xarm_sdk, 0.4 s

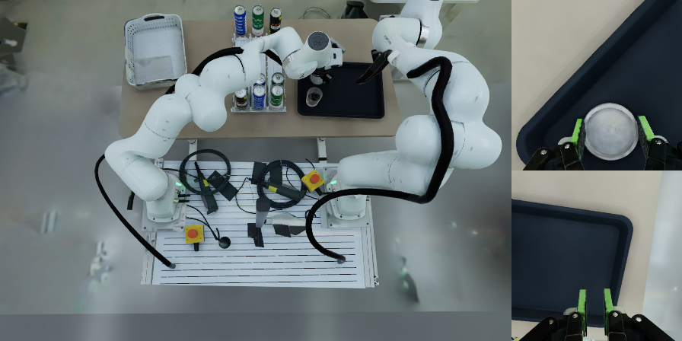R 438 -504 153, 0 0 -100, 8 -100 0, 19. L 482 -290 12, 22 -22 -95, -71 -70 0, 65. Camera -242 6 1151, 24 0 -97, -1 -100 0
right.set_servo_cartesian([437.9, -504.0, 153.0, -179.8, 0.2, 4.3])
right.set_gripper_position(194)
left.set_servo_cartesian([481.9, -290.3, 11.8, 179.9, -18.0, -45.6])
left.set_gripper_position(657)

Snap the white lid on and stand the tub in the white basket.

right.set_servo_cartesian([438.0, -504.0, 153.0, -179.7, 0.2, 4.4])
right.set_gripper_position(195)
left.set_servo_cartesian([465.3, -283.5, 57.9, 179.9, -17.9, -45.5])
left.set_gripper_position(248)
